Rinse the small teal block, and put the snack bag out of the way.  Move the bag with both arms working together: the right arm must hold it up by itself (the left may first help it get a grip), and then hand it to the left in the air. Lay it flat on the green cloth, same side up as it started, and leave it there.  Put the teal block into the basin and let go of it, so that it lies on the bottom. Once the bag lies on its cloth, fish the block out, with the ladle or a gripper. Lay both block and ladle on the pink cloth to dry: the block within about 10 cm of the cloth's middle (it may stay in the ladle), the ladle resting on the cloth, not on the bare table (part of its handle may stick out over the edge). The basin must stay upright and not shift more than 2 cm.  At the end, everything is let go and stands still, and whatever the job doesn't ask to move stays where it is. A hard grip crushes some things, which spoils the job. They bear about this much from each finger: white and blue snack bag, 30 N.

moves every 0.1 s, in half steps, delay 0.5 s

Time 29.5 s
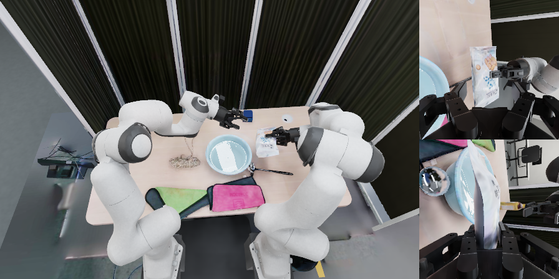C557 R574749416410542514461410516027e590640330 L542731426588546488546411495068e431650343

R507488505502506498500 L507494454502508500500
R507490505502506498500 L503494459502508500500
R507490505502506498500 L501496469502506502500
R507488505502506498500 L498494478
R507488505502506498500 L497496484
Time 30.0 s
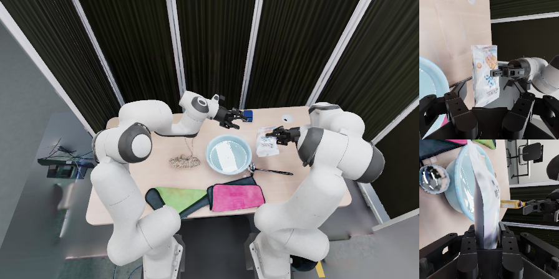C557 R575748417411542516460410516027e590640329 L543731425588545488545411495068e431649343

R507488507502506498500 L497496484
R507488507502506498500 L497496484
R507488507502506498500 L499496484
R507488507502506498500 L499496484
R507488507502506498500 L500496486
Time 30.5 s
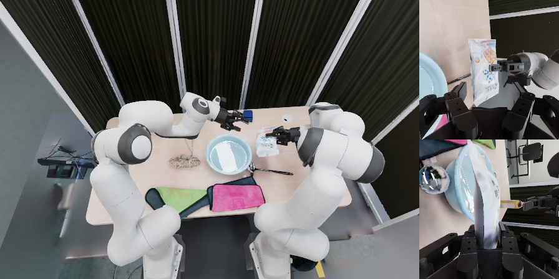C557 R575748417411542516460410516027e589640329 L543730422588546486545411494068e431648342

R507490505502504498500 L500496486
R504492501 L500496486
L500496486
L500496486
L500496488
L500498490
L499498494
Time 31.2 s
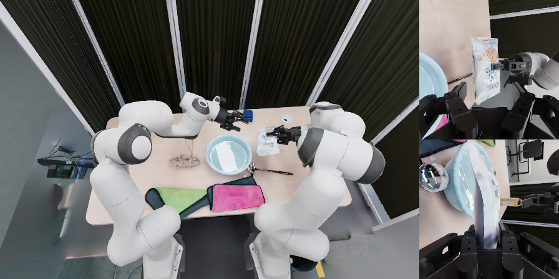C557 R576747418411543518460410517027e589639328 L543730422588546486545411494068e431648342

hold
hold
hold
hold
hold
